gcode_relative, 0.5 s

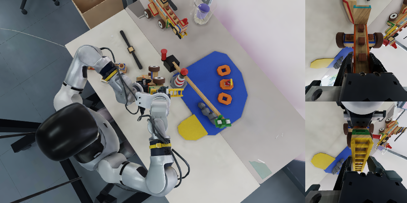R 307 -37 244, 43 33 -84, 55 64 53, 31. L 301 47 156, 68 4 -73, 54 64 54, 31. Camera 177 -135 900, 11 15 -98, 78 -63 0

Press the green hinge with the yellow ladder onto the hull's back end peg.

T1 G91 G1 X2.5 Y0.2 Z-3.6 A0.3 B1.0 C0.4 S0.0
T2 G91 G1 X0.7 Y-2.1 Z2.5 A-0.4 B-0.3 C-0.2 S0.0
